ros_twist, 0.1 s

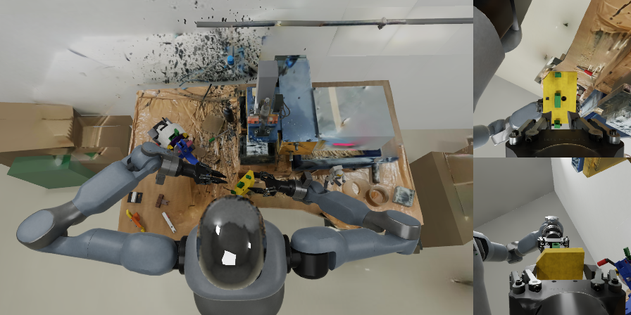R 273 -53 265, 7 94 34, 90 8 -42, 70. L 275 43 296, -12 -88 -46, 90 11 -43, 25. Camera -16 -15 1283, 36 1 -93, -1 -100 -1

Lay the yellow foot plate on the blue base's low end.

right_twist: {linear: {x: 0.007, y: 0.015, z: 0.012}, angular: {x: 0.11, y: 0.00, z: -0.04}}
right_gripper: {position: 0.054}
left_twist: {linear: {x: 0.000, y: 0.000, z: 0.000}, angular: {x: 0.00, y: 0.00, z: 0.00}}
left_gripper: {position: 0.026}
